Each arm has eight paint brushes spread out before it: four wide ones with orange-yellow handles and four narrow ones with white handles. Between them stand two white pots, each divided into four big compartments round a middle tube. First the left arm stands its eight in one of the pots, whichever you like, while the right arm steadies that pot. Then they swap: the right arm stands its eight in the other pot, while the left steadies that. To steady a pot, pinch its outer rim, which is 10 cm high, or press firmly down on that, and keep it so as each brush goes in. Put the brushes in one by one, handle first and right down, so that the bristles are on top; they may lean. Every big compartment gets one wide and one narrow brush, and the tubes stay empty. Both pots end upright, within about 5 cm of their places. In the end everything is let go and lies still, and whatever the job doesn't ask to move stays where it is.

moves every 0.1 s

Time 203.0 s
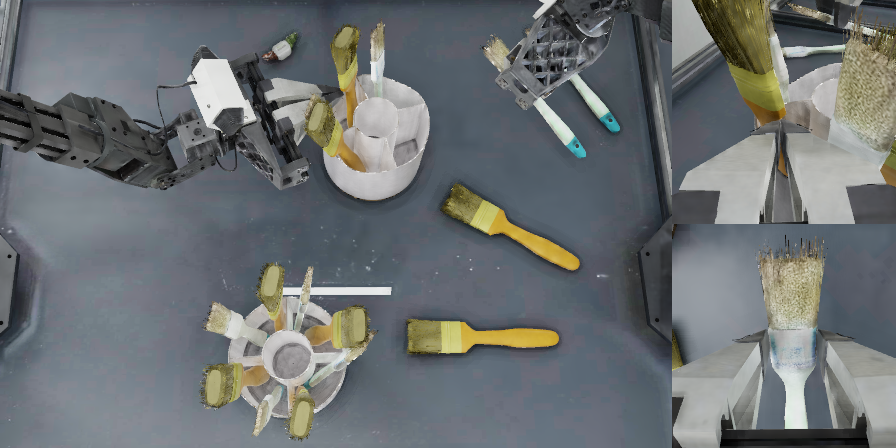C573 R551680347475596511564508576025 L500678340590512542542499409000

R474468467511489518490 L491527494497501509500
R474469467511489517490 L491527493497501509500
R474469467511488517490 L491527492497501509500
R474469467510487517490 L491527493497501509500
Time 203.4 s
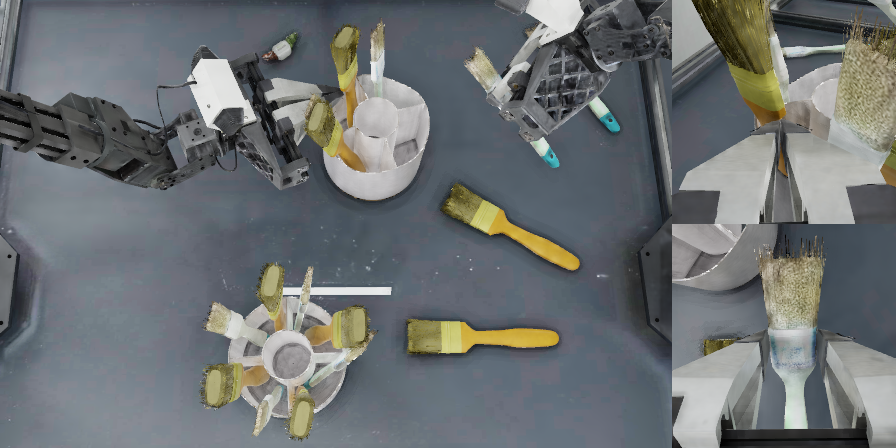C573 R542668337453586519550509586025 L500678340590512542542499409000

R475470467510487517490 L491527494497501509500
R475470468510488517490 L491527494497501509500
R475470468510488517490 L491527493497501509500
R475470468510488517490 L491527493497501509500
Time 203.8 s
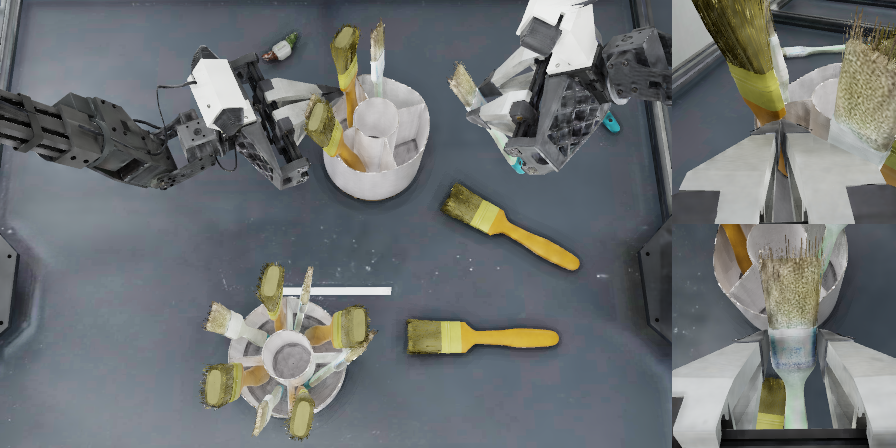C573 R533656327433571521535505594025 L500678340590512542542499409000

R473470469510489517490 L491527493497501509500
R473470469511489517490 L491527493497501509500
R470474474512492517490 L491527494497501509500
R468476479512495518490 L491527493497501509500
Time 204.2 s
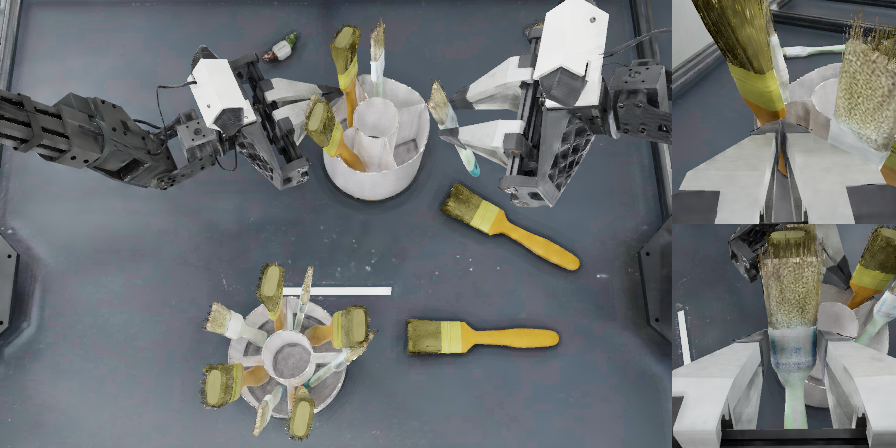C573 R525646319419555521524498597025 L500678340590512542542499409000

R467483489512499517490 L491527493497501509500
R472493494509499513490 L491527493497501509500
R482499499506503507490 L491527493497501509500
R484501499505505505490 L491527493497501509500
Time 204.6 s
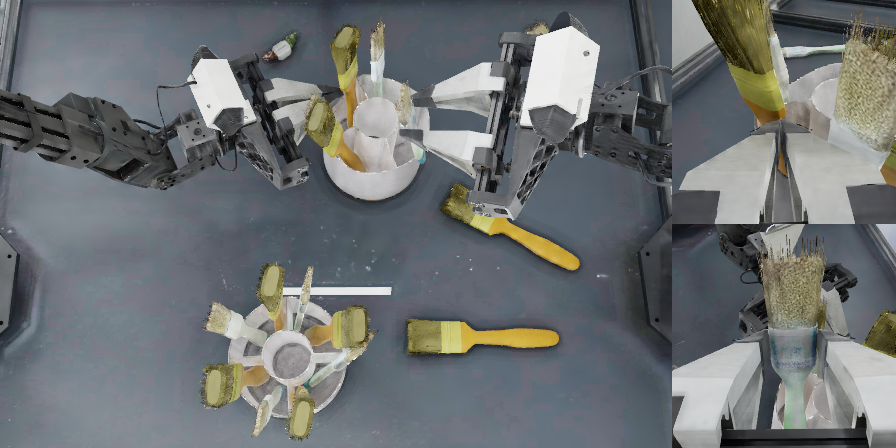C573 R515640316410535526523487597025 L500678340590512542542499409000

R489503498501505504490 L491527493497501509500
R489504500499506504490 L491527493497501509500
R488502503500506505490 L491527493497501509500
R487502503502505505490 L491527493497501509500
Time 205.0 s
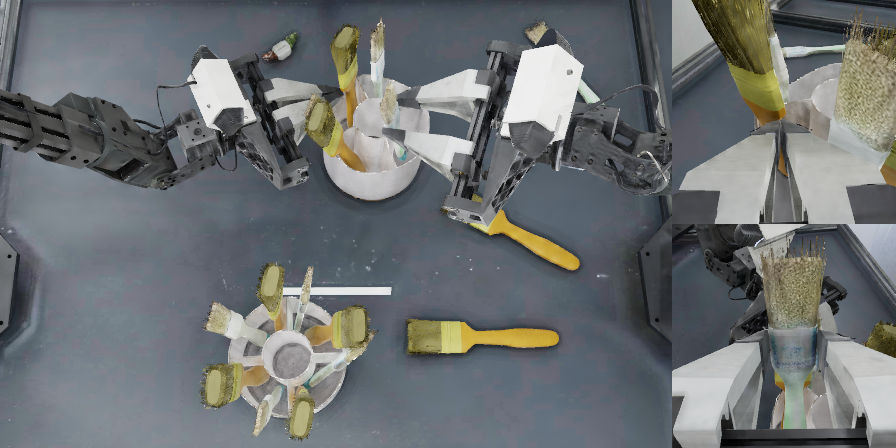C573 R511641317410530533530487595025 L500678340590512542542499409000

R488499502502504504490 L491527494497501508500
R488498501502503504490 L491527493497501509500
R489498501502503504490 L491527493497501509500
R489497501502503505490 L491527493497501509500
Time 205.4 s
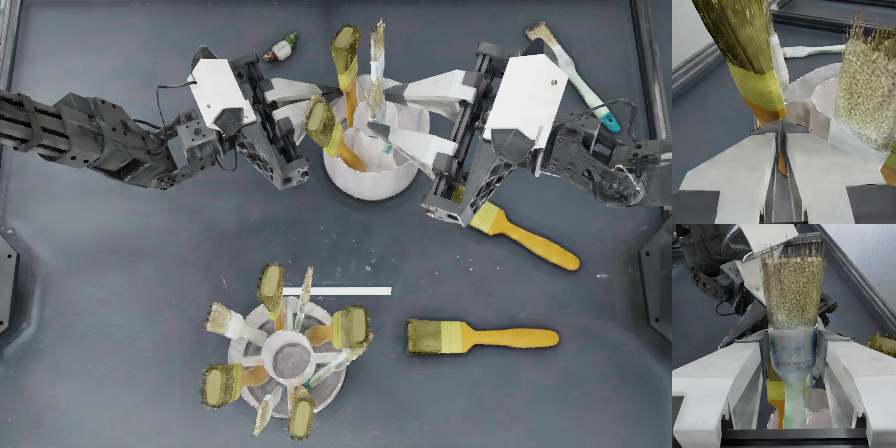C573 R508641319411525538535485593025 L500678340590512542542499409000

R489497500501502504490 L491527493497501509500
R492497499501501503490 L491527494497501509500
R495497498 L491527493497501509500
R496498497 L491527493497501509500
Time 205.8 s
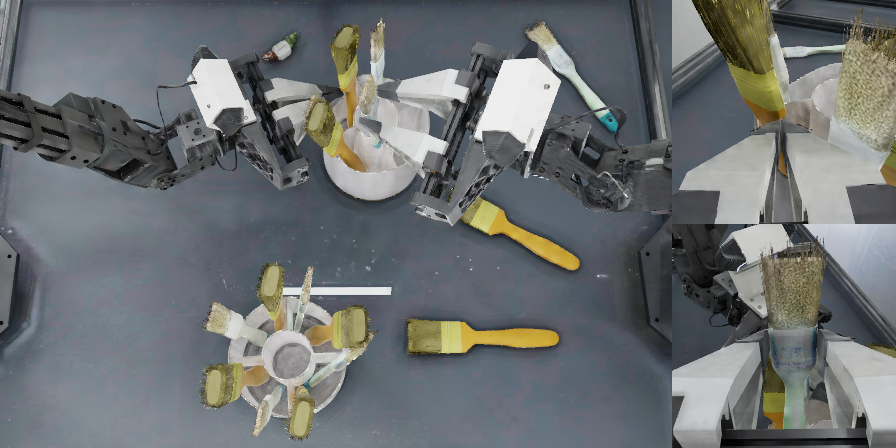C573 R507641320411523540537484592025 L500678340590512542542499409000

R496499496 L491527493497501509500
R496499496 L491527493497501509500
R497498496 L491527494497501509500
R498499497 L491527494497501509500
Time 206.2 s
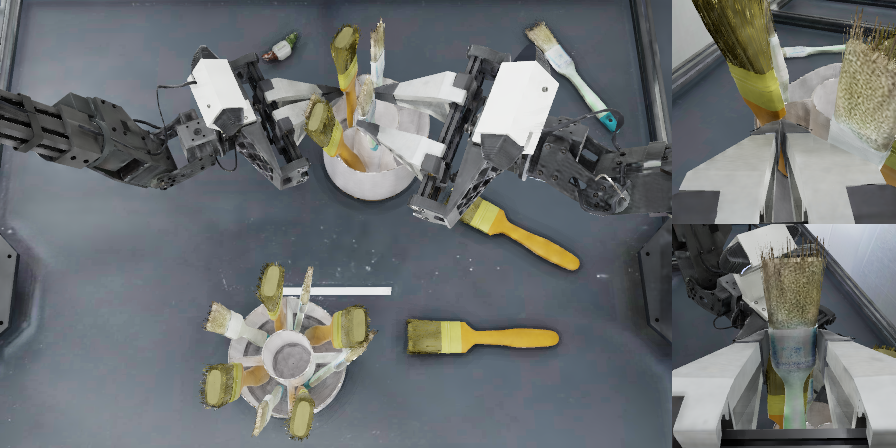C573 R506640319411522539537485592025 L500678340590512542542499409000

R498499499 L491527493497501509500
R499500500 L491527493497501509500
L491527493497501509500
L491527493497501509500
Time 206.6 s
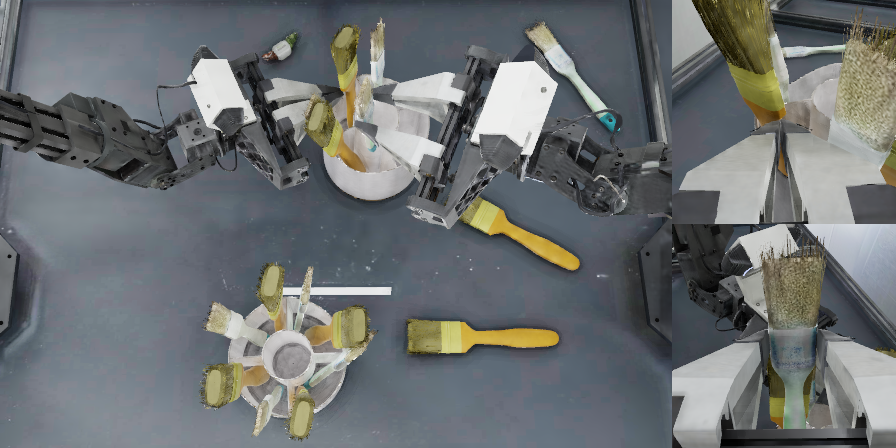C573 R506640319411522539537485592025 L500678340590512542542499409000

L491527493497501509500
R502515500 L491527493497501509500
R503530500 L491527493497501509500
R505543500 L491527493497501508500
R507546500 L491527493497501509500
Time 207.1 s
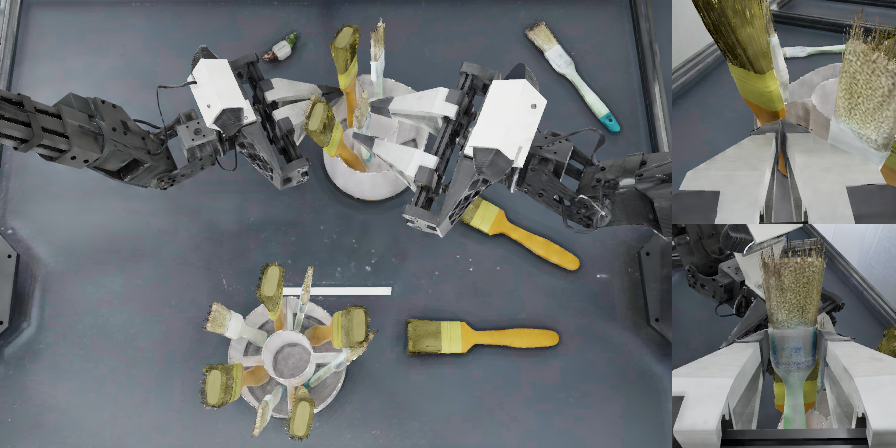C573 R506649319410521539537487592025 L500678340590512542542499409000

R508544501 L491527493497501509500
R508539502 L491527493497501509500
R508532503 L491527493497501509500
R507521502 L491527493497501509500
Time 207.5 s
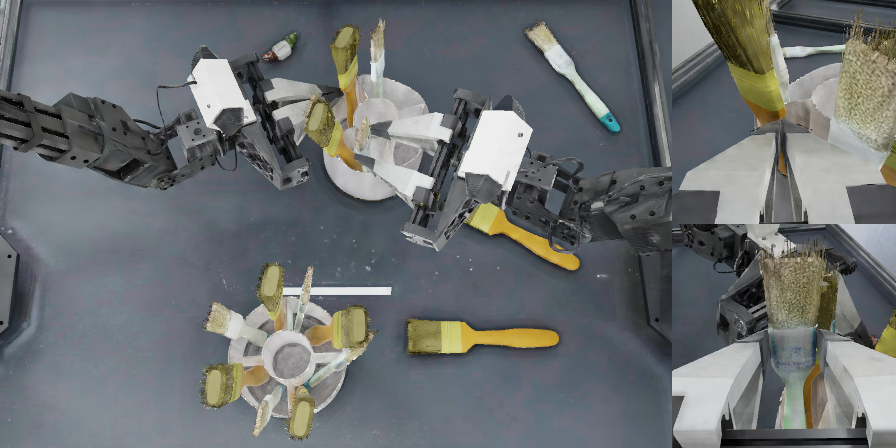C573 R506660318410521539536486592025 L500678340590512542542499409000

R508519502 L491527493497501509500
R508518503 L491527493497501509500
R508518503 L491527494497501509500
R508516503 L491527493497501509500
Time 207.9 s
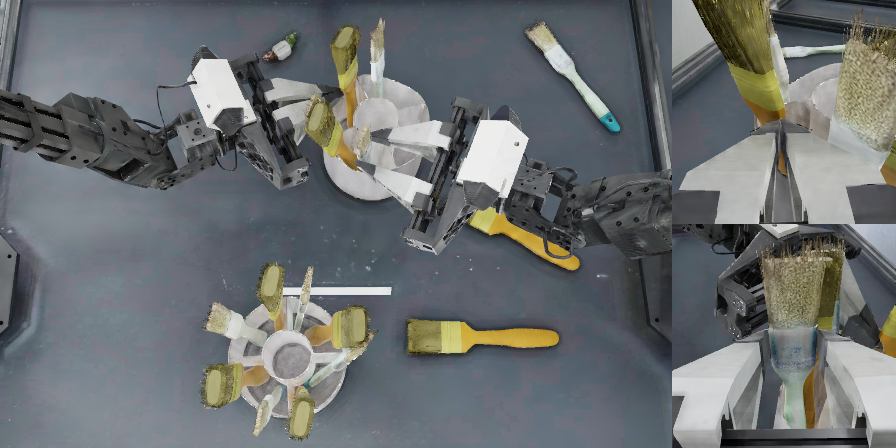C573 R507664318410521538536486592025 L500678340590512542542499409000

R508515503 L491527493497501509500
R508515503 L491527493497501509500
R508514503 L491527493497501509500
R508513502 L491527493497501509500
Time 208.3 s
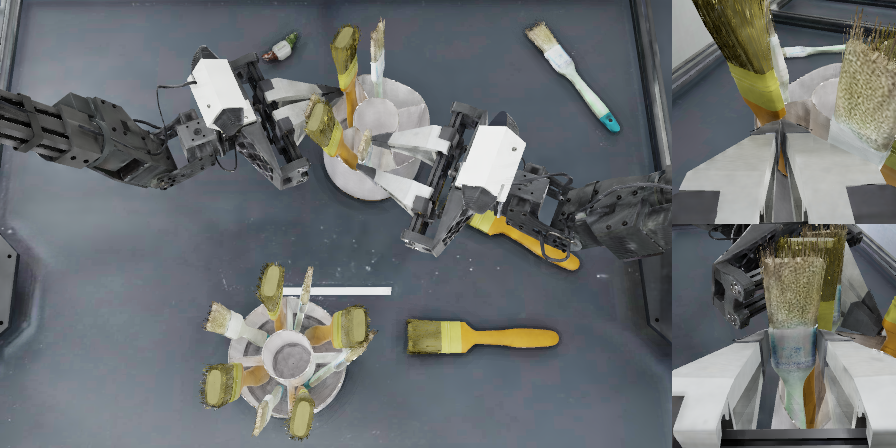C573 R507667319410520539536486592025 L500678340590512542542499409000

R508511502 L491527493497501509500
R507508502 L491527493497501509500
R507506501 L491527494497501509500
R507506501 L491527493497501509500
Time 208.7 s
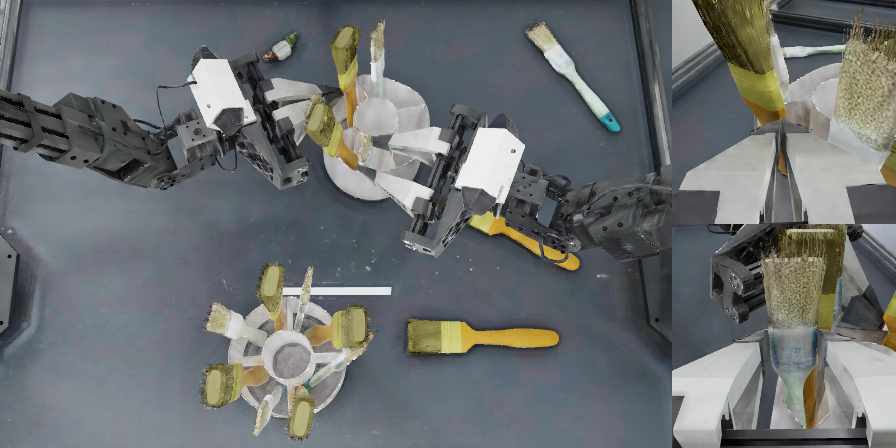C573 R507668319410520539536486592025 L500678340590512542542499409000

R507506501 L491527493497501509500
R507505501 L491527493497501509500
R505503501 L491527493497501509500
R503502501 L491527493497501509500
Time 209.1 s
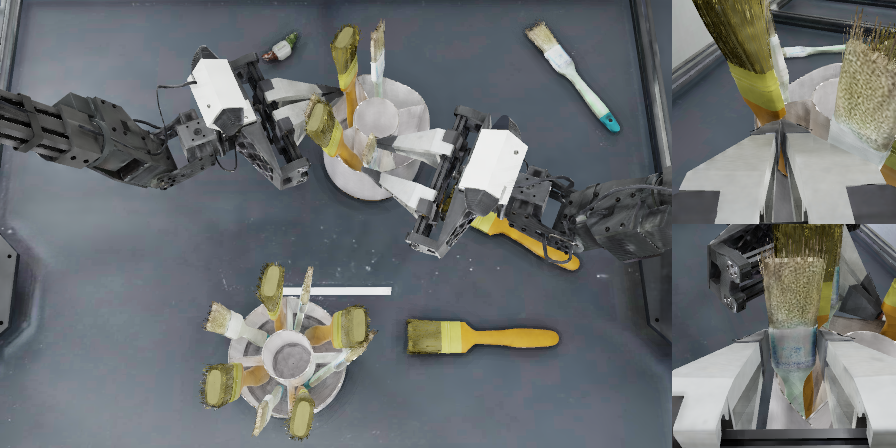C573 R509670319411522539537485592025 L500678340590512542542499409000

R502501501 L491527493497501509500
L491527493497501509500
L491527494497501509500
L491527493497501509500
L491527493497501508500
L491527493497501508500
L491527493497501509500
R500499500500500500514 L491527493497501509500
R500499500499500500511 L491527493497501509500
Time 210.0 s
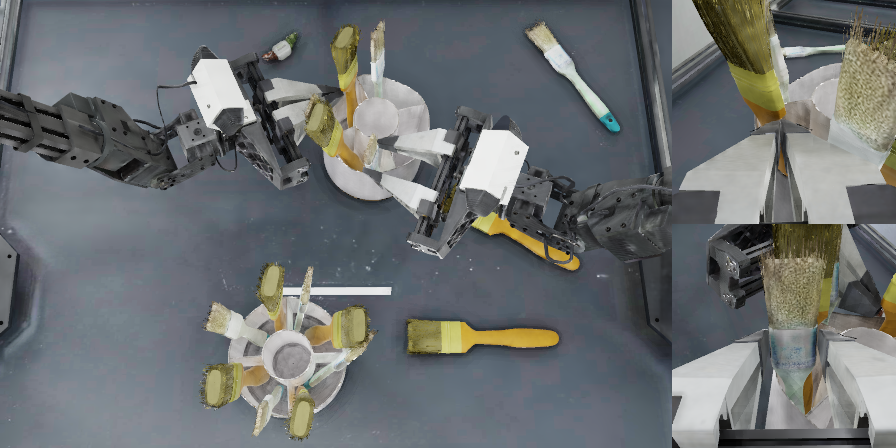C573 R509670319411522539536485592031 L500678340590512542542499409000

R500498500500500500508 L491527493497501509500
L491527494497501509500
L491527493497501509500
L491527493497501509500
